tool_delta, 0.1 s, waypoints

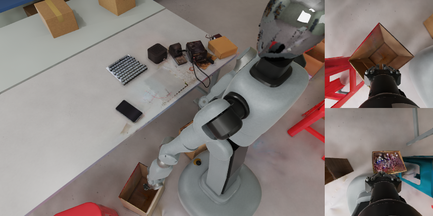R 272 1379 821, 0 100 8, 81 -5 58, 3. L -100 1568 414, -22 97 5, 93 20 31, 16. Camera 1105, 0 82 57, 100 0 0

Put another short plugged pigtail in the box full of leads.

R504535611511499567498 L500501500500500500501
